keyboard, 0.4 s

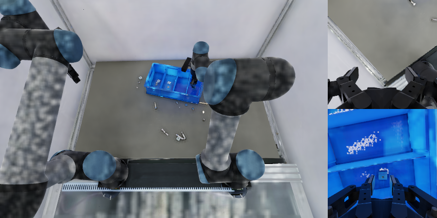R 158 912 676, 0 100 -1, 42 1 91, 30. L -396 552 465, 2 100 1, 77 -1 -64, 85. Camera 967, -3 88 48, 100 4 0

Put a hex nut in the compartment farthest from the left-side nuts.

R> d7 r61 s29 e7 z55
